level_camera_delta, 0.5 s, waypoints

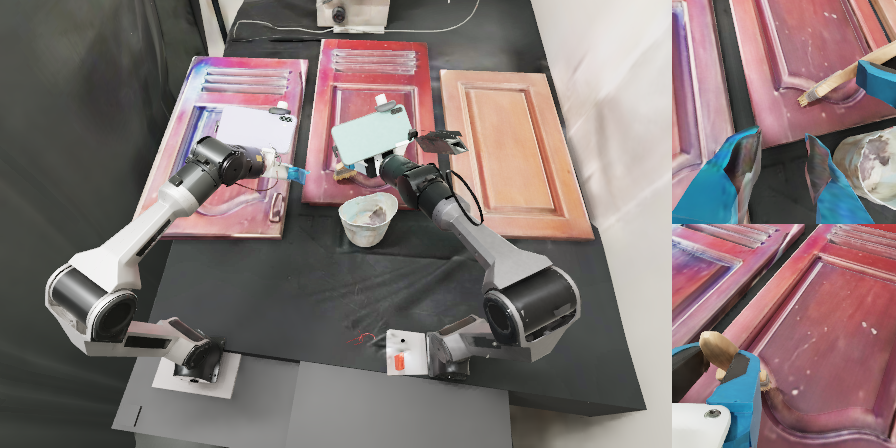R 35 706 582, -31 57 76, 92 -1 38, 25. L -92 714 534, 33 77 54, 93 -19 -31, 29. Camera 883, -1 88 48, 100 1 0

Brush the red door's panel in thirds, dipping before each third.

R500510500501500501475 L499500501500500500501
